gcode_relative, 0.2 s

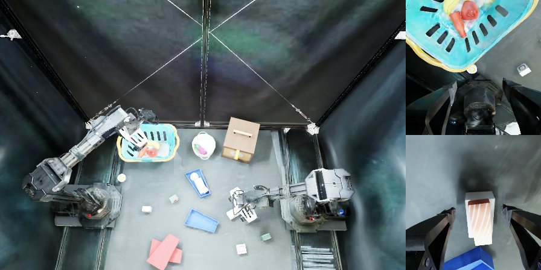R -9 -173 24, -1 0 -100, -87 -50 1, 61. L 207 284 254, -3 2 -100, -66 -75 1, 62. Camera -222 7 1252, 43 -1 -90, 1 -100 2

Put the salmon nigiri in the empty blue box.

T1 G91 G1 X0.0 Y0.1 Z0.6 A0.0 B0.0 C0.0 S61.8
T2 G91 G1 X0.0 Y0.0 Z0.0 A0.0 B0.0 C0.0 S61.8
